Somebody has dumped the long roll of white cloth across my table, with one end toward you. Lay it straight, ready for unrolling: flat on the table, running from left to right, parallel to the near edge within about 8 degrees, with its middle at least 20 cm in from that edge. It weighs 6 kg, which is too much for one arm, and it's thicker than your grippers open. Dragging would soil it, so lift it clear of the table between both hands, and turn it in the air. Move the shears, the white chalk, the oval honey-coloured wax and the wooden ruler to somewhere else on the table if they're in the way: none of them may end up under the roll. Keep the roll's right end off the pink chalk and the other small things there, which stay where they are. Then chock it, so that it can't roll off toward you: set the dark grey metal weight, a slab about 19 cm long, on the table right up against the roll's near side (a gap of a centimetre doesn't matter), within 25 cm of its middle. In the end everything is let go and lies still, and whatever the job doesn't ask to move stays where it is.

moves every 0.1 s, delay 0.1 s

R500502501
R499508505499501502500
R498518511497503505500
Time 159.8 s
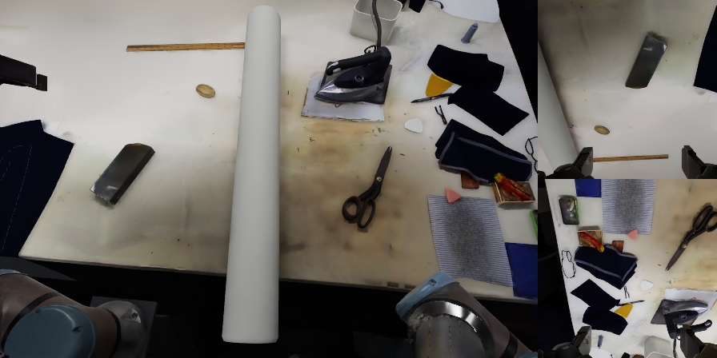C565 R615586317505586551400502506087 L395589335506588548401501510088

R496531519495505508500
R493545526492508511500
R488559533490510513500
R481573537487512514500
R472585540485514514500
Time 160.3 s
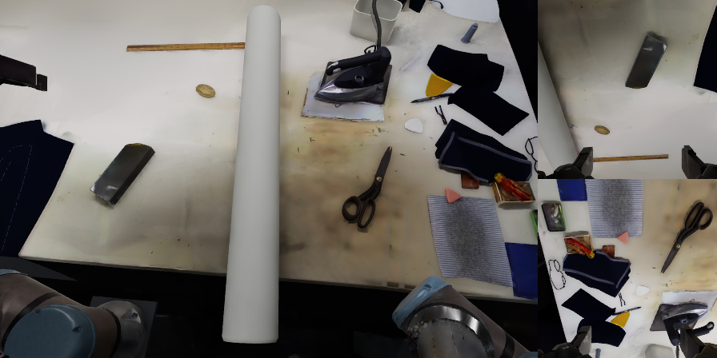C565 R613595323500589546401494512087 L395589335506588548401501510088

R462596540483516514500
R452605537482517512500
R442612532481518511500
R452587522485514507500
R447589516484515505500
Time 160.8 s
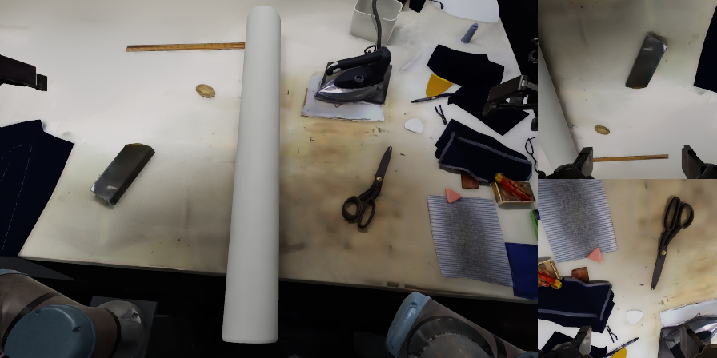C565 R602624335493595530406484530087 L395589335506588548401501510088

R442592509484515503500
R435599502483516502500
R430603495483517500500
R429602487484517498500
R433595480485516497500
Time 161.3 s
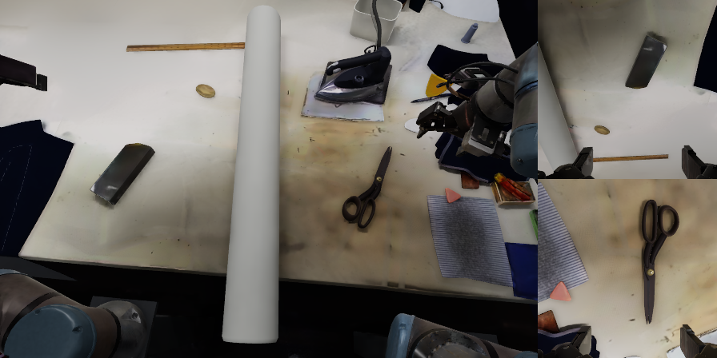C565 R584652338493599515413487547087 L395589335506588548401501510088

R440586476487514496500
R448573475489512495500
R459559477491509495500
R470543481494507496500
R481527487496504497500
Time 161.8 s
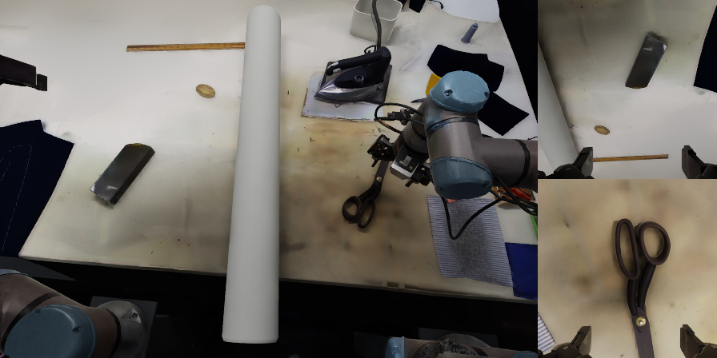C565 R567676331498600502420497560087 L395589335506588548401501510088

R489516492498503499500
R495508496
R498504498
R499503499
R499502499
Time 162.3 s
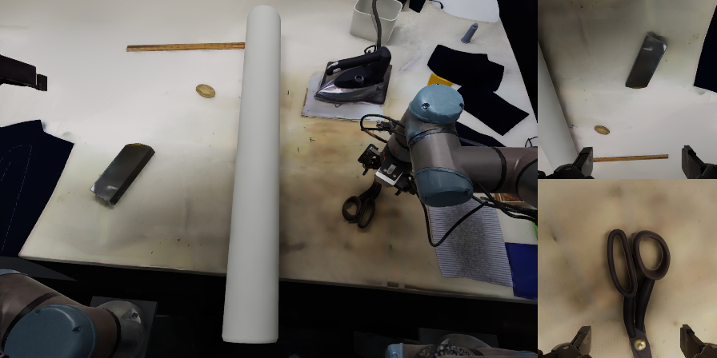C565 R563681329500600500422500563087 L395589335506588548401501510088

hold
hold
hold
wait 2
R501504501500500499472
R501509502500500499472
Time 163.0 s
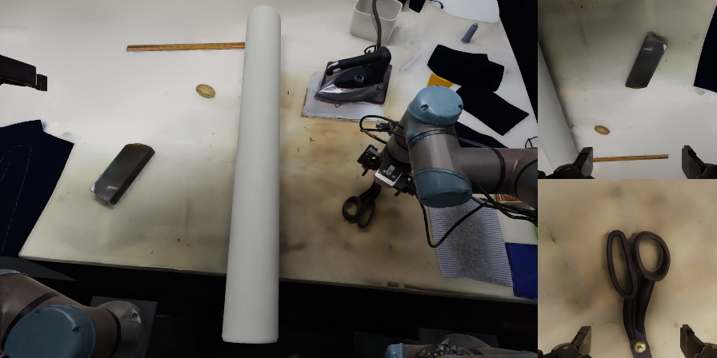C565 R563682329500600500422500563087 L395589335506588548401501510088

R502514503500500499472
R502518503
R502520503500500500481
R502521503500500500495
R502521502
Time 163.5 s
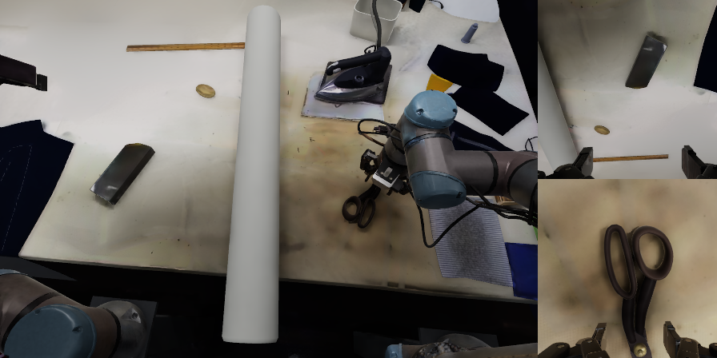C565 R563686329500600500422500563059 L395589335506588548401501510088

R502520501
R502516501
R502514501
R501513501
R501511500500501500460
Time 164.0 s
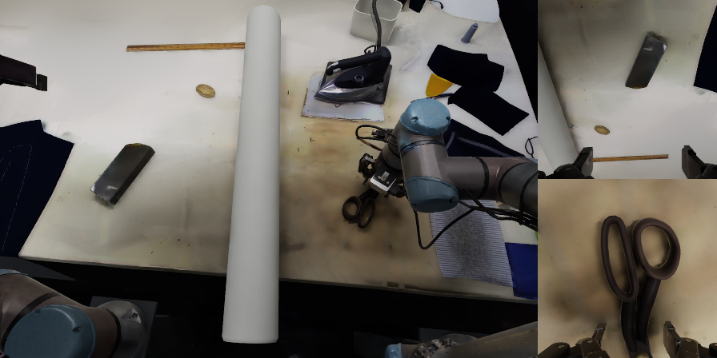C565 R564692330500600500422500563059 L395589335506588548401501510088

R501508500500501500460
R501505500500501500460
R501503500
R501496500500500500460
R501490500500500500463
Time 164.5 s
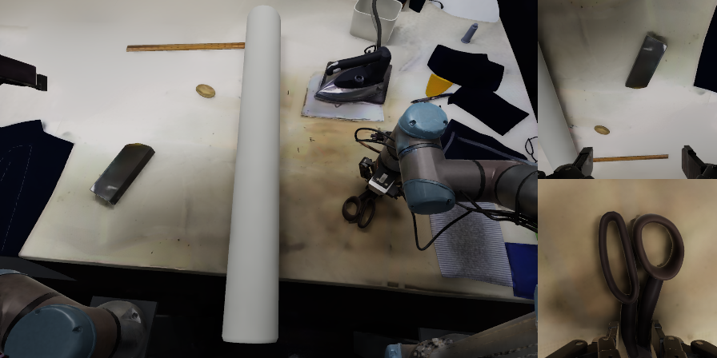C565 R564694330500600500422500563034 L395589335506588548401501510088

R501484500500500500468
R501479500500500500468
R501476502501500500468
R501475502
R501480502
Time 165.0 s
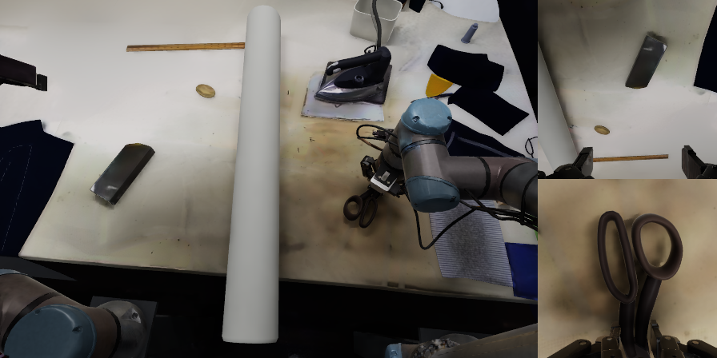C565 R564690329500600500422500563031 L395589335506588548401501510088

R500485502
R500491502
R500494502
R500496502
R500496502
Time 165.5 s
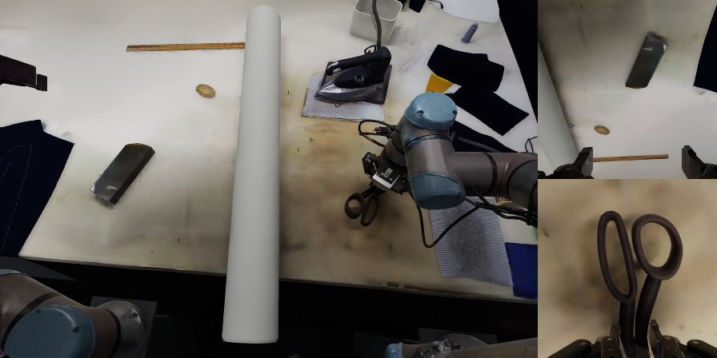C565 R564687329500600500423500563031 L395589335506588548401501510088

R500497501
R500498501
hold
hold
hold
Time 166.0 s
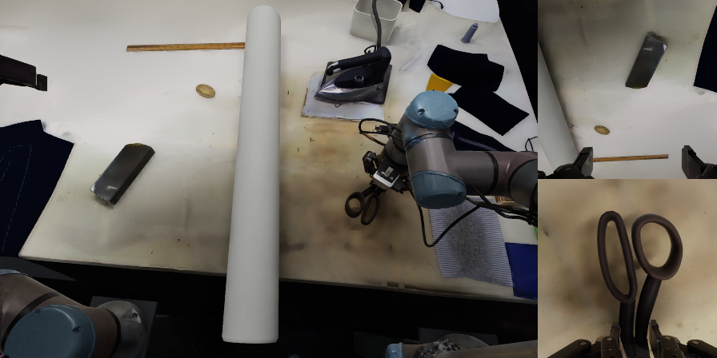C565 R564686330500600500422500563031 L395589335506588548401501510088

hold
R500501495499492500490
R499501490500483500490
R499501485500476500490
R498502480500471500490
R498502479500468500490
R498502478500467500490
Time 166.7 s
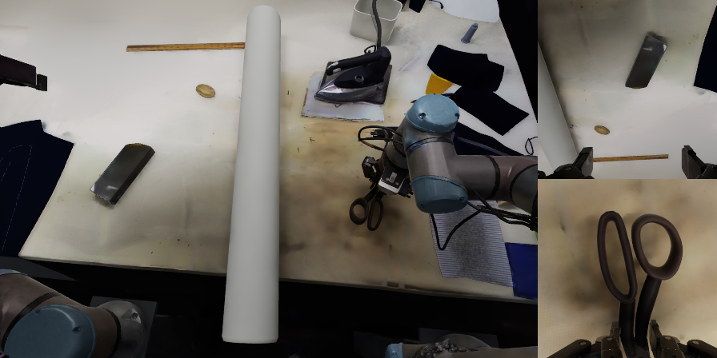C565 R564686327500600500413500549031 L395589335506588548401501510088

R498502478500466500490
R498501478500466500490
R498501478500466500490
R498501478500466499490
R498502478500466499490
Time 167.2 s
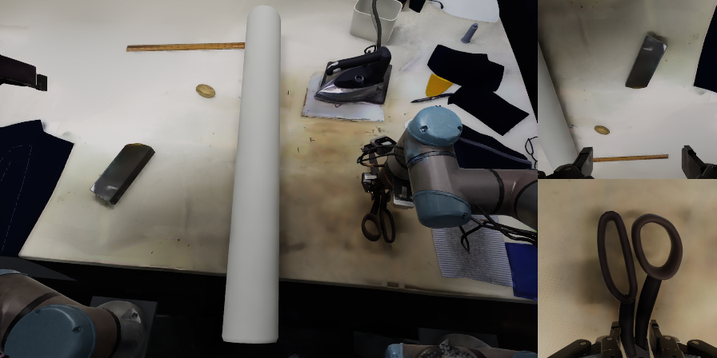C565 R563686321500600500401499516031 L395589335506588548401501510088

R498502478500466499490
R498502478500466500490
R498502478499466500490
R498502478499466500490
R498502478499466500490
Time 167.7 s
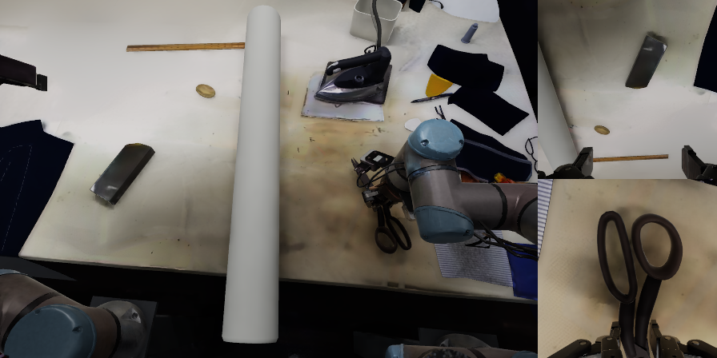C565 R563686315500600500402500480031 L395589335506588548401501510088

R498502478500466500490
R498502478500466500490
R498502478500466500490
R498502478500465500490
R498502478500465500490
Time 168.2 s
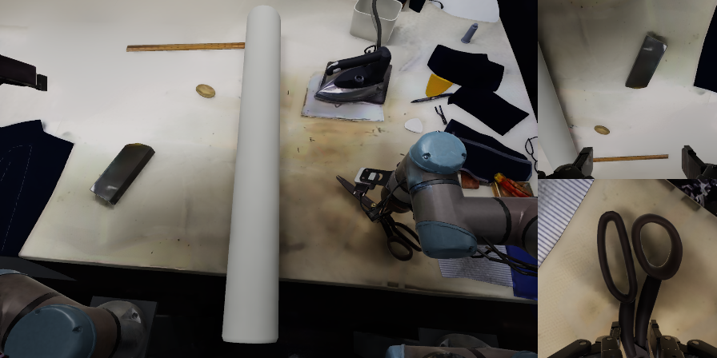C565 R562687308500600500415500447031 L395589335506588548401501510088

R498502478500465499490
R498503478500468499490
R498503478500471499490
R498507478500479500490
R498510479500486500490
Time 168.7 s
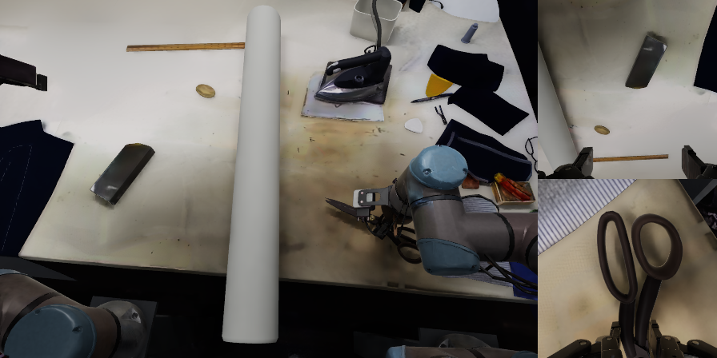C565 R561687302500600500438500422031 L395589335506588548401501510088

R498512479500492500490
R498514480500496500490
R498515484
R499516489
R499513493499499500528
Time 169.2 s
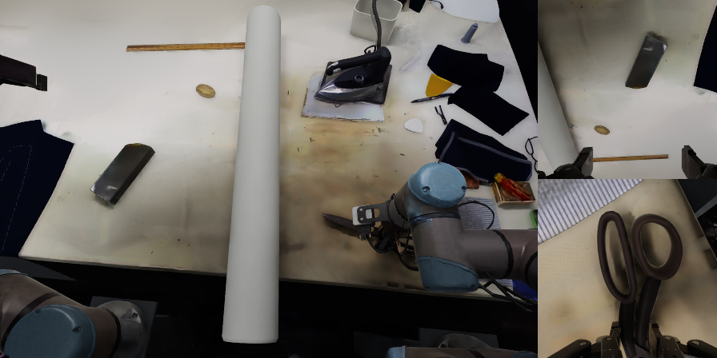C565 R561690297500600501445500416031 L395589335506588548401501510088

R500511496499500500528
R500507497499500500528
R500504498499500500528
R500497498500500500527
R500491498500500500512
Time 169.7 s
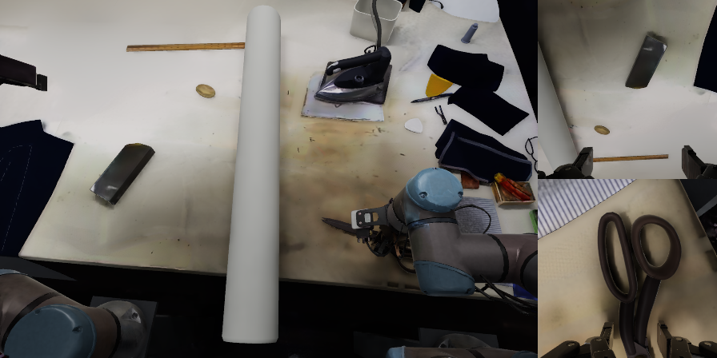C565 R561693296500600500445500416053 L395589335506588548401501510088

R500485498500500500528
R500480499500500500528
R500478500500500500528
R500477500500500500528
R500476500500500500519
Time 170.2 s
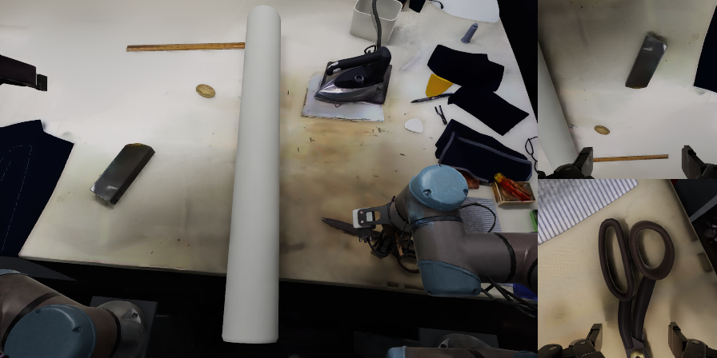C565 R561689295500600500446500416075 L395589335506588548401501510088

R500476500500500500505
R500482500
R500487500
R500493500
R500496500
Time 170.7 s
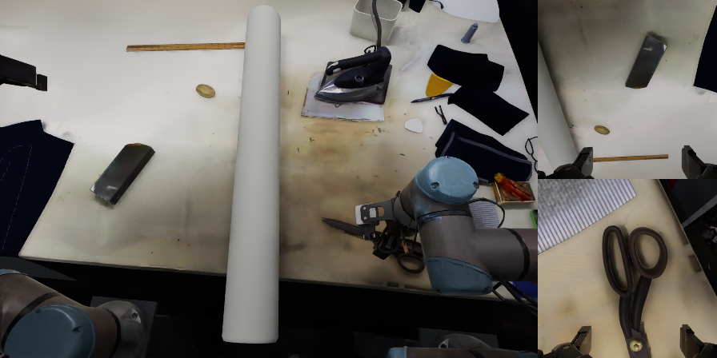C565 R561683295500600500446500416087 L395589335506588548401501510088

R500498500
hold
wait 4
L501506504499501501500
L502524514496503503500
L502551528492506506500
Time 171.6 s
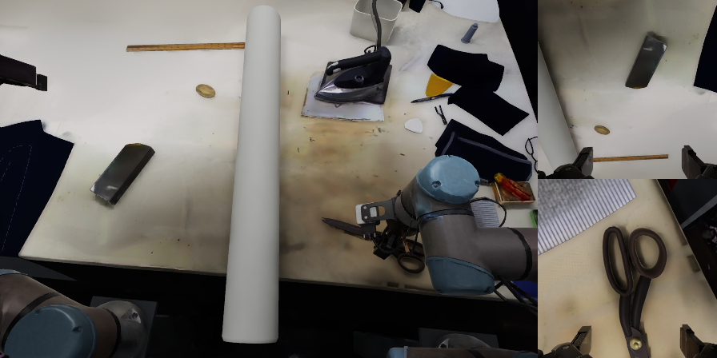C565 R561682295500600500446500416087 L395590335506588548401501510088

L500584541486509509500
L495618549481513511500
L495601539484511509500
L488622535481513508500
L481638526479515507500
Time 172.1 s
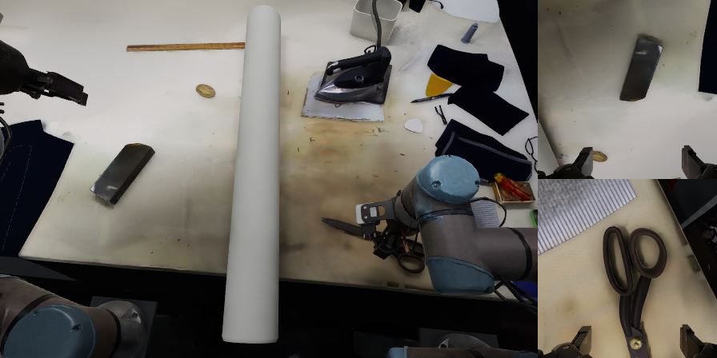C565 R561682295500600500446500416087 L395613347502594535402494520088

L483613517483512505500
L477628508480514505500
L473632496480514503500
L478605493484511502500
L476605485483511501500
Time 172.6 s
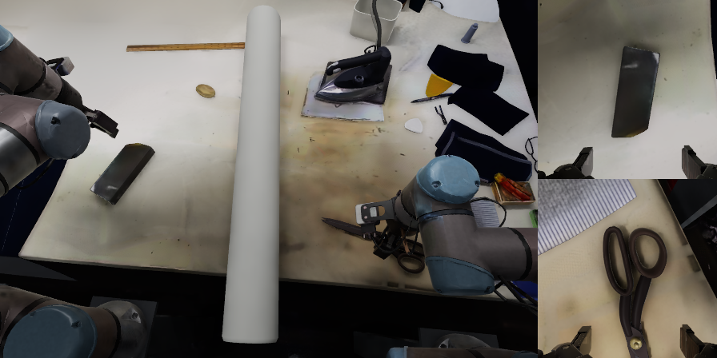C565 R561682295500600500446500416087 L389651352499599516406494535088

L478593480485510500500
L481577480488508500500
L487555484491506499500
L492534489495503500500
L496518494497502500500
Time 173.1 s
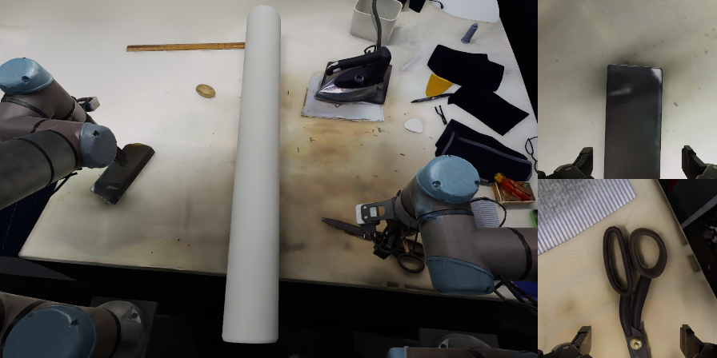C565 R561682295500600500446500416087 L383676347500600502410499544088

L498509497
L499504499
L499502499
hold
hold
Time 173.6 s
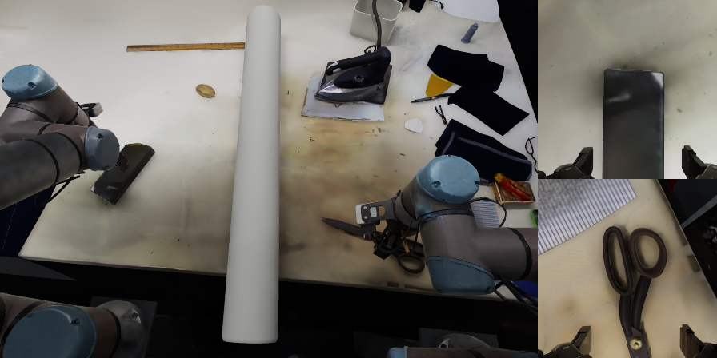C565 R561682295500600500446500416087 L383679346500600500411500545088

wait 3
L501505500
L501510499
L502515499
L502518498
L502519499
L502520499
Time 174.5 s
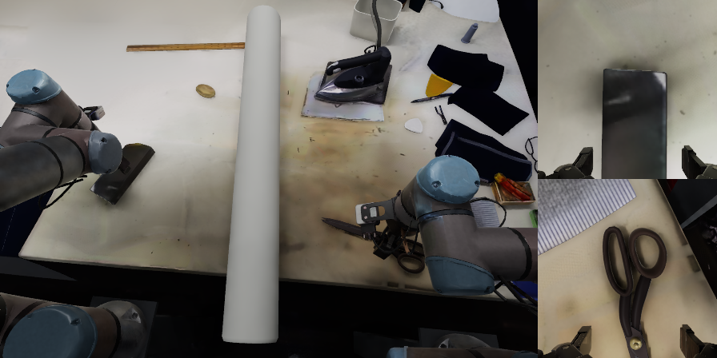C565 R561682295500600500446500416087 L383683346500600500411500545088

L501520499
L501520500
L501520500
L501519500
L501515500
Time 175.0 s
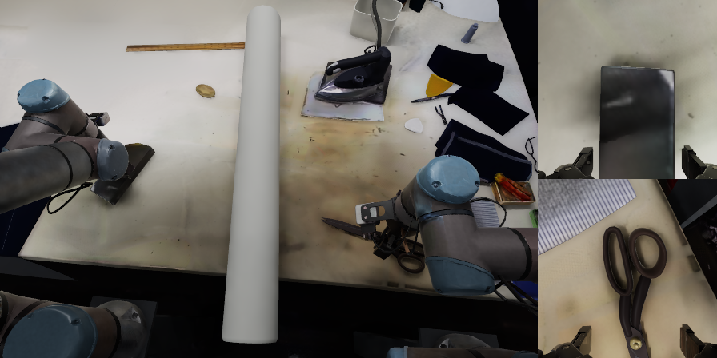C565 R561682295500600500446500416087 L383689346500600500411500545088

L500514500
L500514500
L500512500
L500510500500501500460
L500507500500501500460
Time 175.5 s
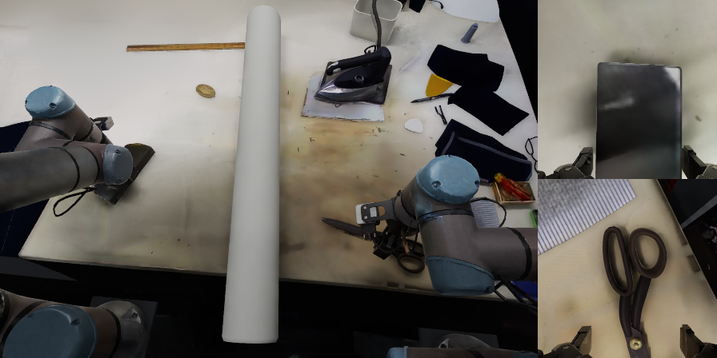C565 R561682295500600500446500416087 L383693346500600500411500545088

L500504500500501500460
L500502500
L501496500500500500460
L501491500500500500460
L501486500500500500460
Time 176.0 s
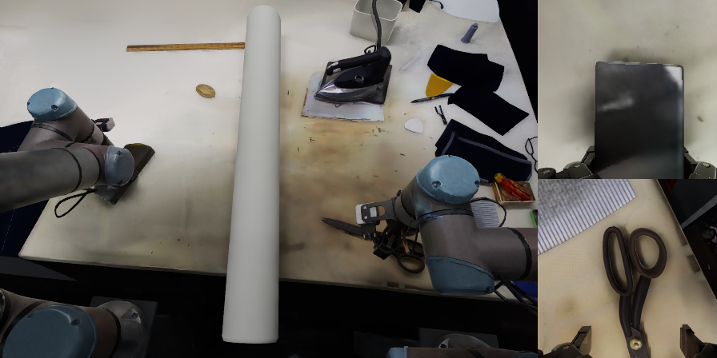C565 R561682295500600500446500416087 L383694345500600500411500546078

L501482500
L501478503
L501477504
L501481504
L501486504
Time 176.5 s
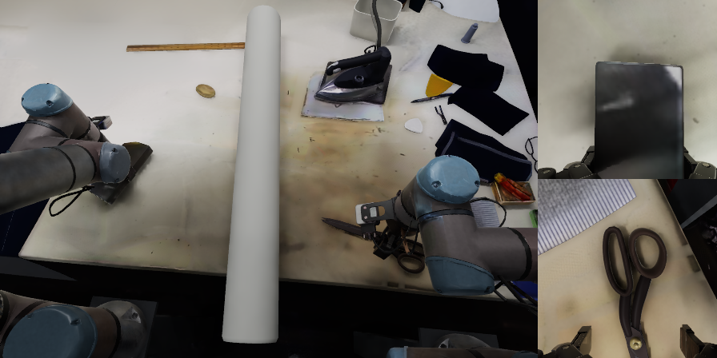C565 R561682295500600500446500416087 L383690344499600499411500546078

L501490504
L501493503
L501495503
L501496503
L501497503
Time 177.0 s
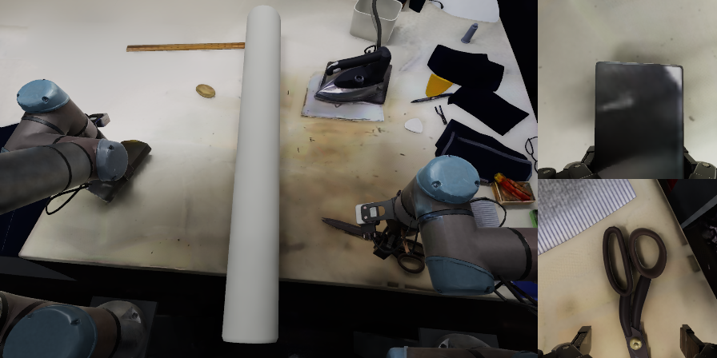C565 R561682295500600500446500416087 L383688345499600499411500546078

L501498503
L501499502
hold
hold
hold
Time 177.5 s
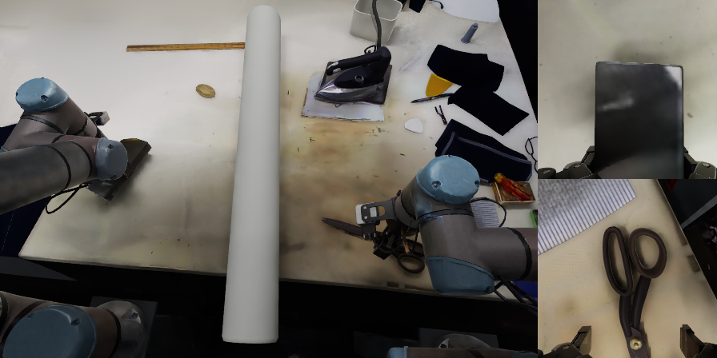C565 R561682295500600500446500416087 L383687345500600500411500546078

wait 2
L504501495499505500490
L508501491499510500490
L512501487499514500490
L515501483500517500490
L516501482500519500490
L517501482500520500490
L517501482500520500490
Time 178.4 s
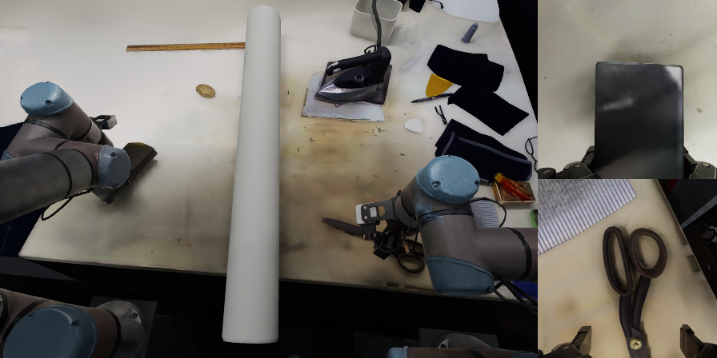C565 R561682295500600500446500416087 L387687342500600500418500558078

L517501482500520500490
L517501482500520500490
L517501482500520500490
L517501482500520500490
L517501482499520500490
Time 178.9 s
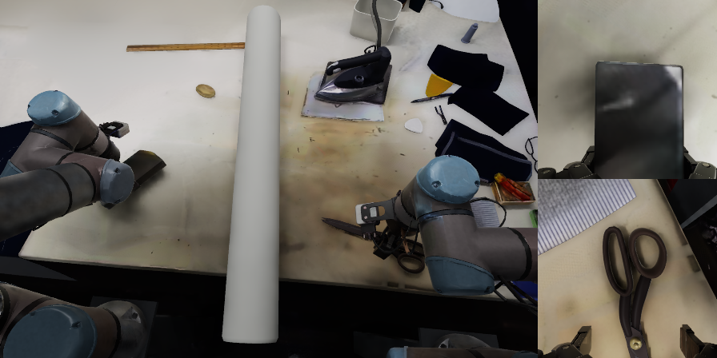C565 R561682295500600500446500416087 L392687337500600500432500573078

L517501482499520500490
L517501481499520500490
L517501481499521500490
L517501481500521500490
L517501481500521500490
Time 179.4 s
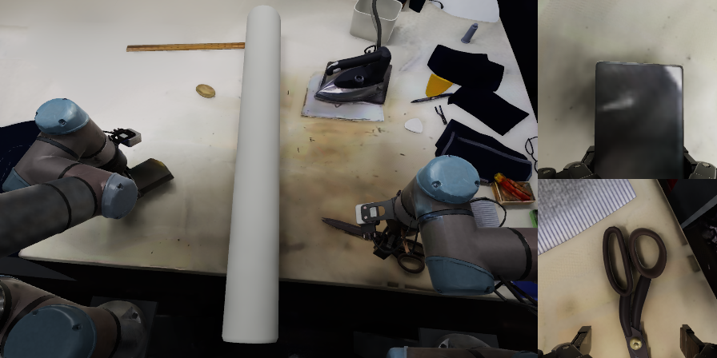C565 R561682295500600500446500416087 L397687332500600500449500586078

L516501481500520500490
L517501481500520500490
L517501481500520500490
L517501482500520500490
L517501482500520500490
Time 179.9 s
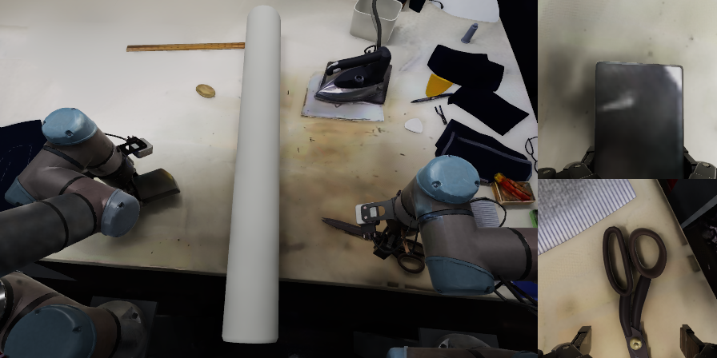C565 R561682295500600500446500416087 L402687327500600500468500595078

L516502482500520500490
L516502482500520500490
L516502482500520500490
L517501482500520500490
L517501482499521501490
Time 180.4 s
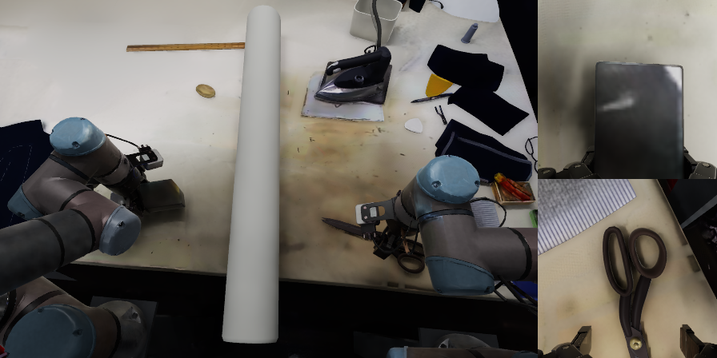C565 R561682295500600500446500416087 L408688322500600500488500599078

L517501481499521501490
L516505482499516501490
L514508482499511501490
L513511484500506500490
L513513485500503500490
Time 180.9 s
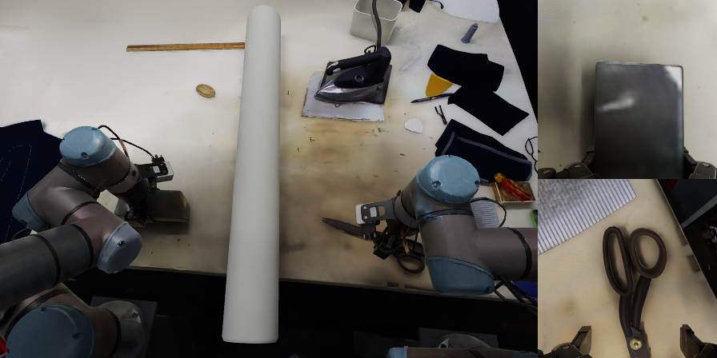C565 R561682295500600500446500416087 L413688317500600500507500600078

L509515489
L506516492
L503514494500500500514
L501510496500500500510
L500507497500500500510
